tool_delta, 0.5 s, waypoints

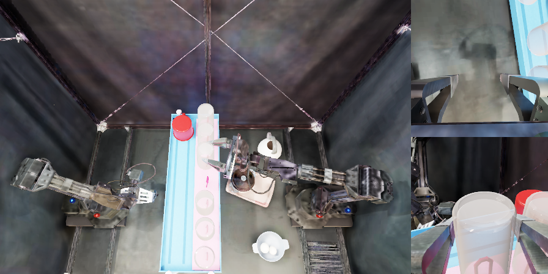R -6 814 333, -96 4 27, 27 -2 96, 56. L -279 1130 253, 28 89 36, 96 -23 -18, 62. Camera 1213, -1 90 43, 100 1 0

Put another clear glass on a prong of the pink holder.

R484499501500500500485 L500500500
